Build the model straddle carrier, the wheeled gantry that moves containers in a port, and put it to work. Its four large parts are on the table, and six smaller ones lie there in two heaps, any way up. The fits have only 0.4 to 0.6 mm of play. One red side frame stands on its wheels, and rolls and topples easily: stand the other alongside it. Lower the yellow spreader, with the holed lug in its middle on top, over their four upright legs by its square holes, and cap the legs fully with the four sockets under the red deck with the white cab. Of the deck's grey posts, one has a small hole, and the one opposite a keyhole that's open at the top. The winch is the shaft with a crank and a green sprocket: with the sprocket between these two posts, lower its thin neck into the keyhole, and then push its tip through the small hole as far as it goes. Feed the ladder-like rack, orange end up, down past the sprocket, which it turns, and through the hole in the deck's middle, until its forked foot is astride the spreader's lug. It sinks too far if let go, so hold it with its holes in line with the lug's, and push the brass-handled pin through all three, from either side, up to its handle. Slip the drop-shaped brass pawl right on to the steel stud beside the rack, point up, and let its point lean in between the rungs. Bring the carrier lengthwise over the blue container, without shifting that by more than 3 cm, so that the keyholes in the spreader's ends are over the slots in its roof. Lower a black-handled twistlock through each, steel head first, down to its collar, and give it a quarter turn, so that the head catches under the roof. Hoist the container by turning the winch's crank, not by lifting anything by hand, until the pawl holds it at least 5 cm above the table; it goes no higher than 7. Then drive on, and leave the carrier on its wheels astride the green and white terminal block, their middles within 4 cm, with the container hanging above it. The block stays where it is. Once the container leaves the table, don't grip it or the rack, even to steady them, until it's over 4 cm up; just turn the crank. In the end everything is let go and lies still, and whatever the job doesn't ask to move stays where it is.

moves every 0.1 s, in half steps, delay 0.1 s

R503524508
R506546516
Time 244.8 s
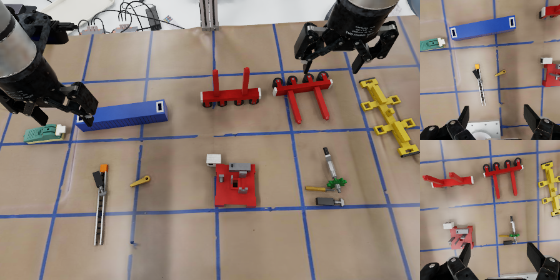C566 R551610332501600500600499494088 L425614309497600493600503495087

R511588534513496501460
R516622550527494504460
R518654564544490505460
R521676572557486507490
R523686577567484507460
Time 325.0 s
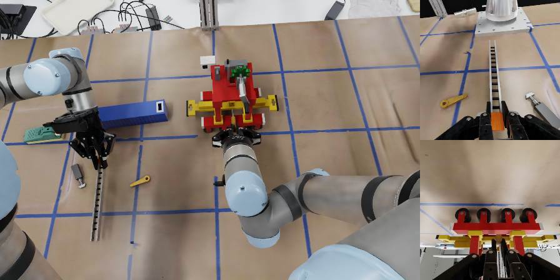C566 R507677339498562578400501496012 L411680313512572431401516499021

L620320559543536441490
L629320563543536441490
L635324566545538442490
L640326568546538444490
L644328570548538445490
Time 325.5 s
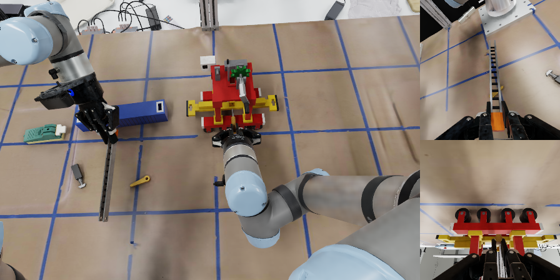C566 R507677339498562578400501496012 L430654322524580445413543523021

L646330571549540448490
L648332572551540449490
L649334573552540451490
L651336573555540453490
L654338572557542454490
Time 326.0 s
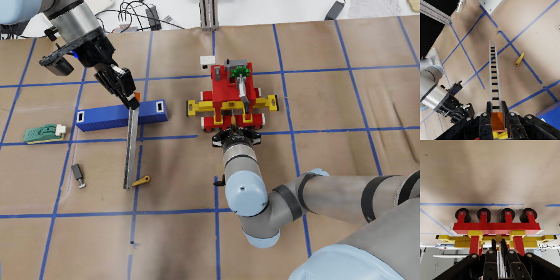C566 R507677339498562578400501496012 L452629333537584460433554552021

L656340573559542455490
L657342574561542456490
L658344577564544457490
L660346578566544458490
L661352580570546460490
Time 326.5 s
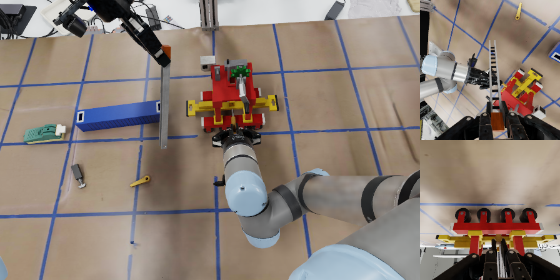C566 R507677339498562578400501496012 L475606345550584477460545579021

L666354580574546460490
L657368576577546463490
L648384572578546466490
L619416558566538472490
L594446544554530479490
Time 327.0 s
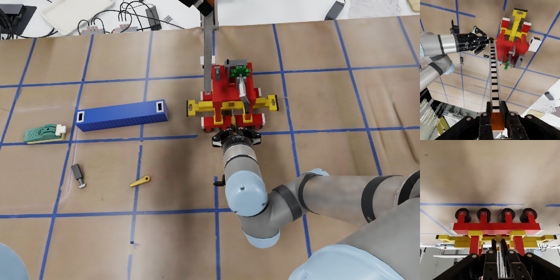C566 R507677339498562578400501496012 L498586357562578496487516598021

L562470529537520487490
L538486518522512491490
L521496508511506494490
L512500503505504498490
L506502501
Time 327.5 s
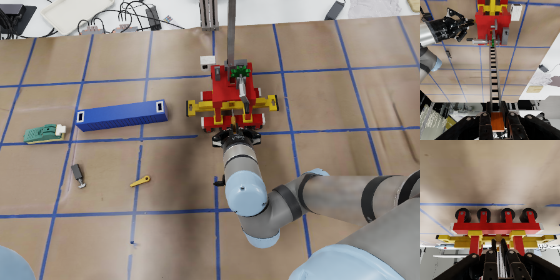C566 R507677339498562578400501496012 L505582360567574502496501600021

hold
hold
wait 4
L502508501
L505518503
L506530501
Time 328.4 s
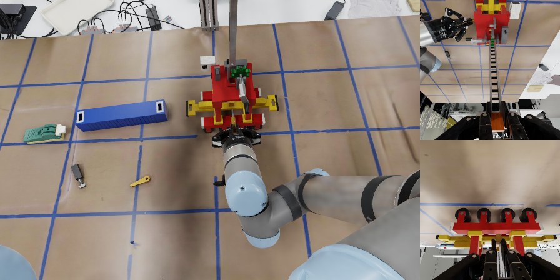C566 R507677339498562578400501496012 L506583360567575502497500600021

L506544501
L504552500
L503556499
L501556498
L499554497
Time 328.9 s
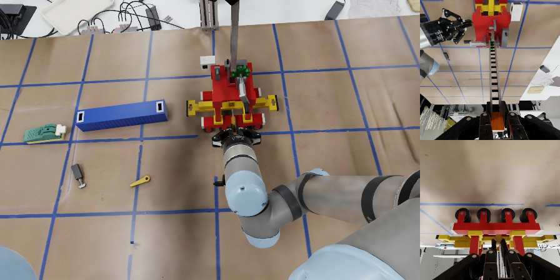C566 R507677339498562578400501496012 L507590361567575502497500600021

L499550497
L499548497
L499542497
L499538497
L499532497
